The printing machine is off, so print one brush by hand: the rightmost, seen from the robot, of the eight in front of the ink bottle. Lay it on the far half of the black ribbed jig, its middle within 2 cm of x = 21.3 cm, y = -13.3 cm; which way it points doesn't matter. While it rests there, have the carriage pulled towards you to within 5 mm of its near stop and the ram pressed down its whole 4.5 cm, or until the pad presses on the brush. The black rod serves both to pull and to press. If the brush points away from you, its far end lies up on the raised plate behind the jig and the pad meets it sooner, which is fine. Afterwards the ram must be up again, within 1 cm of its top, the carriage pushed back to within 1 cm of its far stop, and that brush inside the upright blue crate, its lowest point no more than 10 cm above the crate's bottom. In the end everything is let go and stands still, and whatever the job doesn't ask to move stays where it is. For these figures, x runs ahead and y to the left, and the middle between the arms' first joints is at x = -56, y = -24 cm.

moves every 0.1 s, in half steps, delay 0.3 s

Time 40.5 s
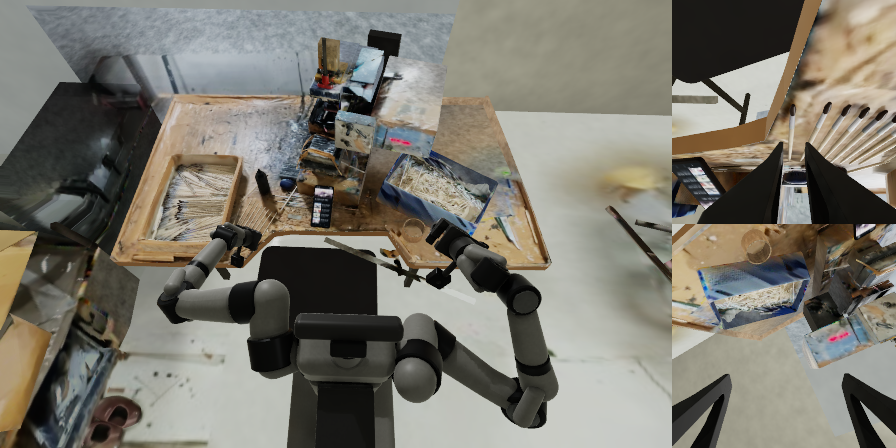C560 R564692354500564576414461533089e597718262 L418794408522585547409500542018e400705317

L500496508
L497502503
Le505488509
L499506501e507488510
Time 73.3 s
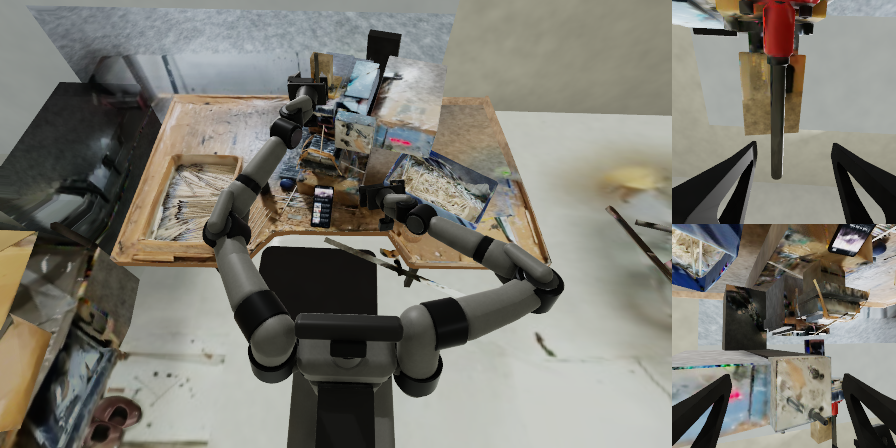C560 R524718412482551584402500479089e594670310 L476660470509505599400500509058e435670344

L517472520507504499492
L512476524507502499492
L515478513507502499492
L520472500506502497492
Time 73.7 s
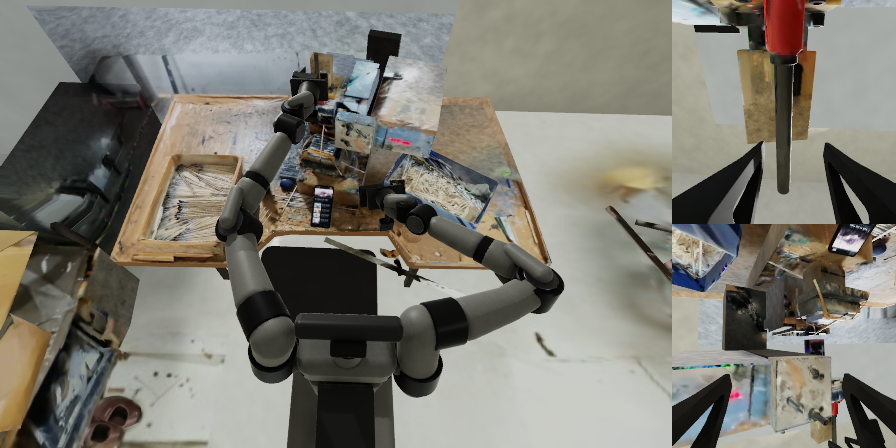C560 R524718412482551584402500479089e594670310 L477660476510504599400500510045e441670346

L513466496507502499492
L509464495507502499492
L504468496507502499492
L504468496507502499492
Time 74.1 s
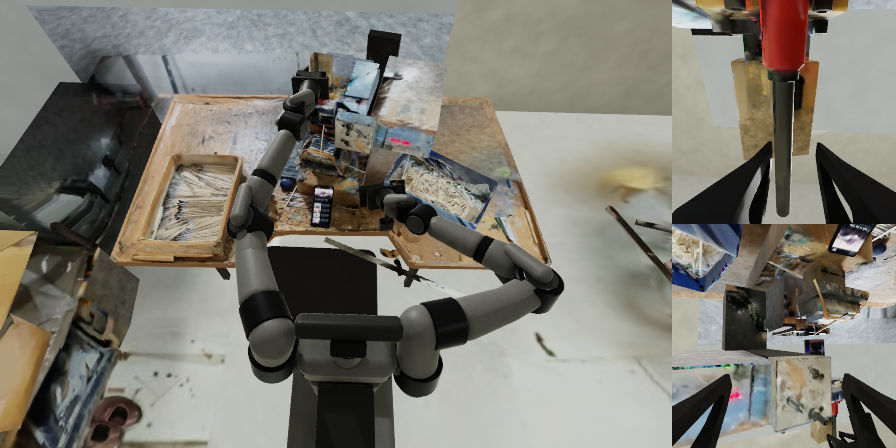C560 R524718412482551584402500479089e594670310 L479662478510505599401500510033e446670348

L504474496506502500492
L501484499503500500492
L500494500501500499492
L497496500501500499493
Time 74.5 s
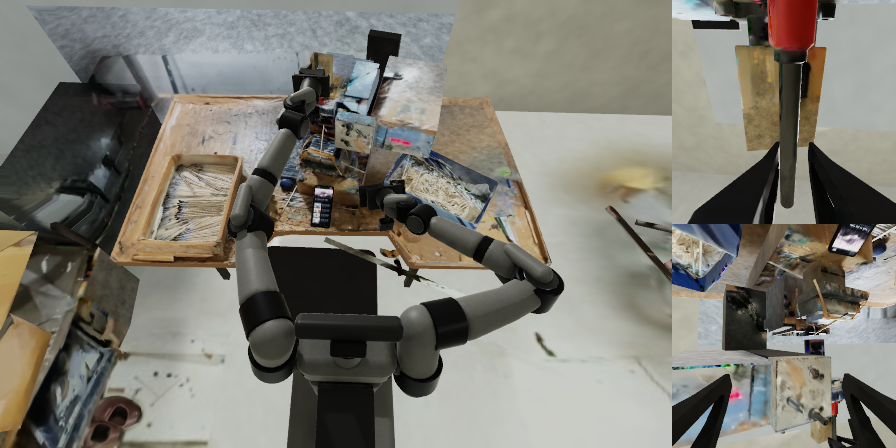C560 R524718412482551584402500479089e594670310 L479659477511503599401499511020e446670348

L497498500500500500494
L499500501500500500495
L500498500500500500495
L500500500500500500495
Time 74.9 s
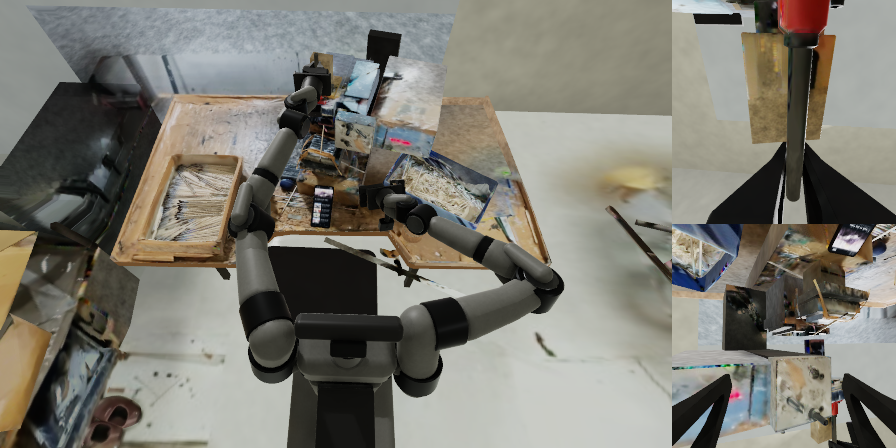C560 R524718412482551584402500479089e594670310 L480658477511502599401500511012e446669348

L497508497500498500506
L499516493
L494514494
L495512491
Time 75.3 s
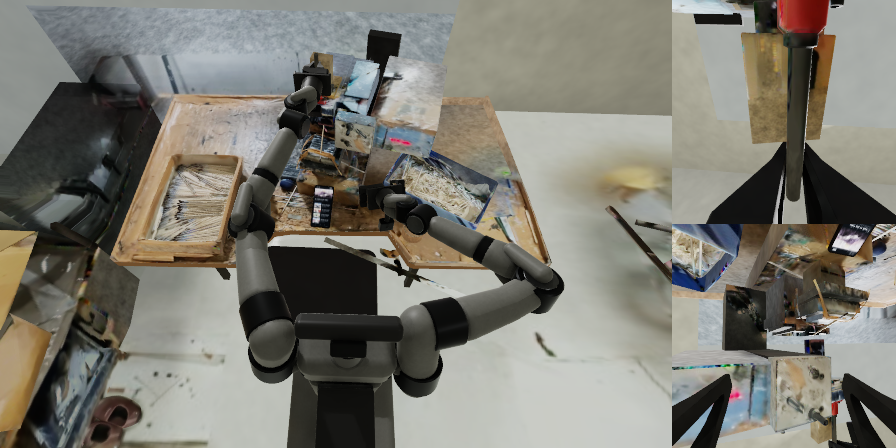C560 R524718412482551584402500479089e594670310 L480658477511502599401500511012e445669347

L495512486
L493512484
L495512486
L495512489
